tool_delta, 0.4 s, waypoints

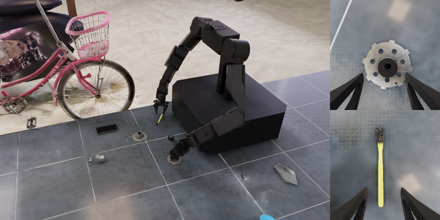R -36 1262 1803, -11 93 -36, -96 -1 27, 50. L 67 1261 1341, -30 91 27, 69 2 72, 66. Camera 1299, 0 56 83, 100 0 0

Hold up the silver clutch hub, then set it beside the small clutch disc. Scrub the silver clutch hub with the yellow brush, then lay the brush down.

R495496516501501500501 L505505516499501499501
